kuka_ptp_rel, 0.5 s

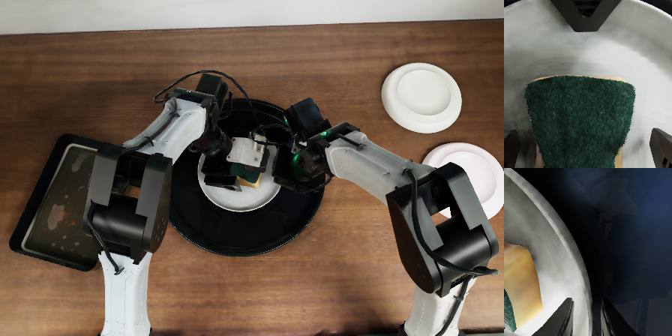R joints 25 114 70 -33 -16 43, 345 -31 23, 8 36 -93, -23 -90 -36, 19. L joints -18 128 91 -54 28 89, 370 52 22, -16 -44 -88, -96 27 4, 84. Camera 22 37 905, 37 -1 -93, -3 -100 0

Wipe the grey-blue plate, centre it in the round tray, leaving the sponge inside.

R: PTP_REL {A1 -0.26, A2 -2.36, A3 1.65, A4 -4.09, A5 -0.11, A6 -0.29}
R: GRIP(25.8)
L: PTP_REL {A1 0.15, A2 -1.91, A3 2.36, A4 -4.27, A5 -0.04, A6 0.17}
L: GRIP(85.2)
